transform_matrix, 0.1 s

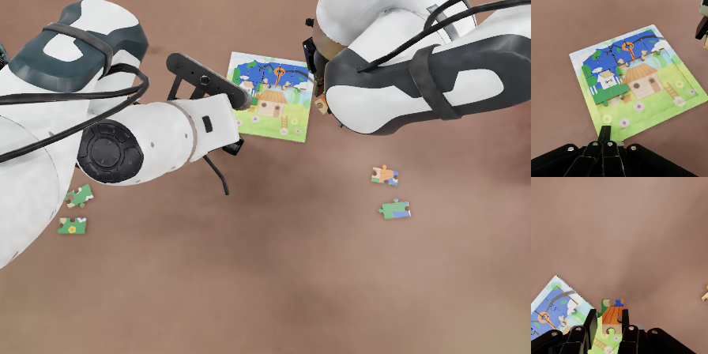R 413 -121 57, 3 3 -100, -81 -58 -4, 30. L 384 48 20, 49 -26 -83, -53 -85 -4, 0. Camera -4 -24 866, 33 0 -94, 3 -100 1
right matrix: 0.580 -0.814 0.028 0.413 -0.815 -0.579 0.027 -0.121 -0.006 -0.039 -0.999 0.057; gripper: 0.030
left matrix: 0.694 -0.526 0.492 0.384 -0.456 -0.849 -0.265 0.048 0.558 -0.041 -0.829 0.020; gripper: 0.000

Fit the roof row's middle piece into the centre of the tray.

right matrix: 0.833 -0.553 0.001 0.429 -0.553 -0.832 0.053 -0.078 -0.029 -0.045 -0.999 0.050; gripper: 0.021
left matrix: 0.693 -0.526 0.492 0.384 -0.456 -0.849 -0.265 0.048 0.557 -0.041 -0.829 0.020
